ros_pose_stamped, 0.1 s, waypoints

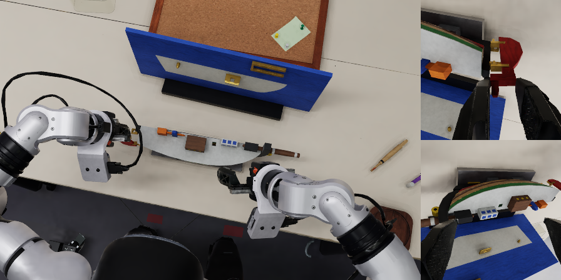R 241 -81 167, 25 44 -86, -26 89 38, 81. L 283 162 116, 24 -20 -95, -10 97 -23, 21. Camera 82 -54 940, 26 5 -96, 20 -98 0
right_pose: {position: {x: 0.2405, y: -0.0805, z: 0.1668}, orientation: {x: -0.102, y: 0.959, z: 0.215, w: 0.154}}
right_gripper: {position: 0.0806}
left_pose: {position: {x: 0.2832, y: 0.1621, z: 0.1162}, orientation: {x: -0.063, y: 0.985, z: -0.110, w: 0.115}}
left_gripper: {position: 0.0212}

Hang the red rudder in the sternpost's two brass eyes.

right_pose: {position: {x: 0.2398, y: -0.0953, z: 0.1669}, orientation: {x: 0.042, y: 0.945, z: 0.314, w: 0.084}}
right_gripper: {position: 0.0818}
left_pose: {position: {x: 0.3001, y: 0.1707, z: 0.1154}, orientation: {x: -0.018, y: 0.987, z: -0.099, w: 0.128}}
left_gripper: {position: 0.0000}
